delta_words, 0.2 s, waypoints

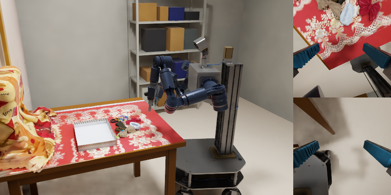R 88 928 2404, -33 95 -1, -3 0 100, 92. L 28 660 1632, -11 99 2, 16 0 99, 92. Base. Head 0 30. Camera 846, 0 34 94, 100 0 0

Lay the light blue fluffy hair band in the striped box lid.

R right 0 close 1 L tipaway 0 close 1 B510500489
